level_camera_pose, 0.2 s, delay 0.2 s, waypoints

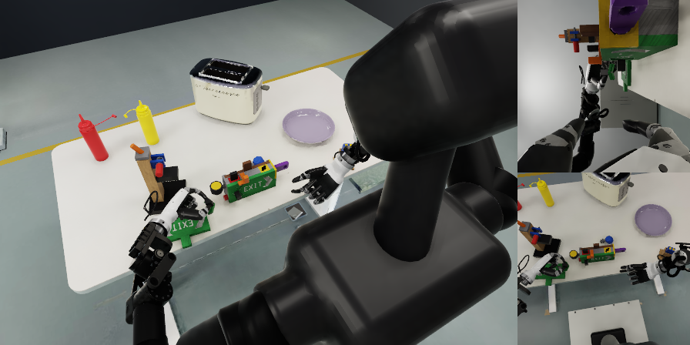R 101 734 584, -98 0 -20, 0 100 -3, 37, tips -21 113 186, -21 170 203, -34 117 152, -55 123 145, -76 129 139. L -141 736 528, 90 28 34, -34 -5 94, 15, tips 21 137 171, 23 188 182, 30 145 130, 52 150 125, 74 154 119. Camera 811, 0 75 66, 100 0 0
R525683396402500480500600497037t500500500i500500500m500500500r500500500l500500500 L465684382590528534466495594015t500500500i500500500m500500500r500500500l500500500

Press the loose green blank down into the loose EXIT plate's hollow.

R525683396402501480501600498044t500501500i500499500 L466684382591521535466495594000
